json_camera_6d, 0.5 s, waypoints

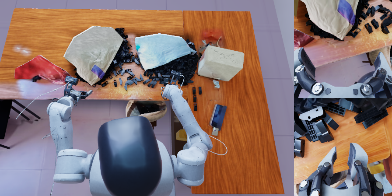R 174 -74 1358, 12 -20 97, 93 36 -4, 24. L -397 -63 1209, 23 -54 81, 96 25 -11, 126. Camera 1323, 1 -30 -95
{"right": {"position": [0.174, -0.074, 1.358], "rotation": [0.345, -0.909, -0.233, 0.931, 0.363, -0.038], "gripper": 0.024}, "left": {"position": [-0.397, -0.063, 1.209], "rotation": [0.148, -0.801, -0.580, 0.961, 0.254, -0.106], "gripper": 0.126}}

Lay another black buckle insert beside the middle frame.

{"right": {"position": [0.037, -0.085, 1.367], "rotation": [0.486, -0.847, -0.215, 0.855, 0.512, -0.082], "gripper": 0.024}, "left": {"position": [-0.397, -0.063, 1.209], "rotation": [0.148, -0.801, -0.580, 0.961, 0.254, -0.106], "gripper": 0.126}}
